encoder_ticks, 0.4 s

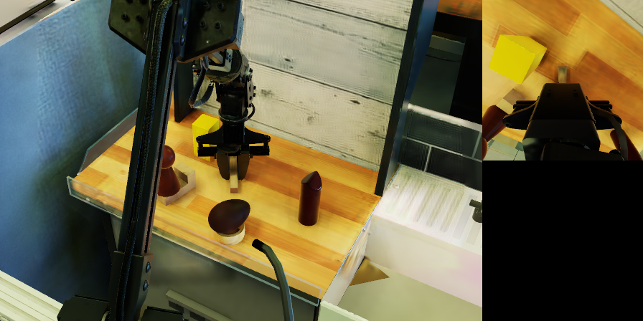R joints 19 42 -2 3 48 -16, 372 132 15, 0 1 -100, 54 -84 -1, 10. Camera -192 -222 604, 65 39 -65, 52 -86 0
2269,2530,2024,2082,2592,1865,10

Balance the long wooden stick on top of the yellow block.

2282,2431,1988,2071,2730,1882,0
